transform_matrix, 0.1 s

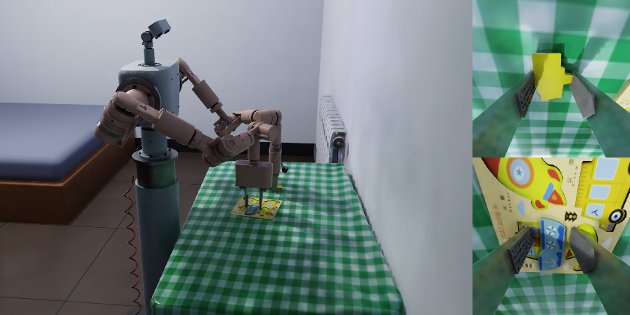R 406 -15 18, 1 0 -100, 98 -17 1, 51. L 485 187 17, 0 -2 -100, 0 -100 2, 46. Camera 518 -1776 869, -10 93 -34, 99 10 0
right matrix: 0.174 0.985 0.012 0.406 0.985 -0.174 0.002 -0.015 0.004 0.011 -1.000 0.018; gripper: 0.051
left matrix: 1.000 0.003 0.001 0.485 0.003 -1.000 -0.024 0.187 0.000 0.024 -1.000 0.017; gripper: 0.046

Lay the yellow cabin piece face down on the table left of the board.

right matrix: 0.178 0.984 0.013 0.407 0.984 -0.178 0.000 -0.018 0.002 0.013 -1.000 0.018; gripper: 0.050
left matrix: 1.000 0.004 0.001 0.485 0.004 -1.000 -0.024 0.187 0.000 0.024 -1.000 0.017; gripper: 0.042
